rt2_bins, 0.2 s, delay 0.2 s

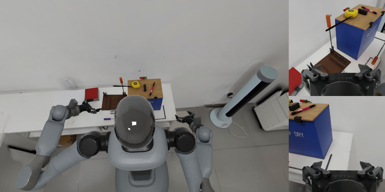R 291 -334 199, 76 24 -60, 27 -96 -5, 102. L 360 306 275, 52 -56 -64, -75 -67 -3, 101. Camera -182 -24 1323, 49 -2 -87, -4 -100 0

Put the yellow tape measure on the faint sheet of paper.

0 128 128 128 128 128 128 0 145 110 146 136 132 105 27
